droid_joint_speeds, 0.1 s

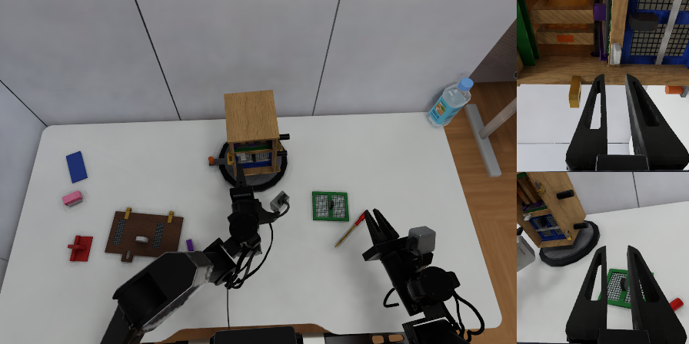R joints 11 71 -6 -62 6 17, 286 -259 178, 96 27 -8, 24 -92 -30, 18. L joints -52 129 -62 -69 55 89, 425 18 132, 100 6 -2, -1 -4 -100, 19. Camera 72 -12 879, 42 -1 -91, -5 -100 -1

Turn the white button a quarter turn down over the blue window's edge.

[0.00, 0.00, 0.00, 0.00, 0.00, 0.00, 0.80, 0.01, 0.07, -0.10, 0.00, -0.04, 0.17, 0.81]
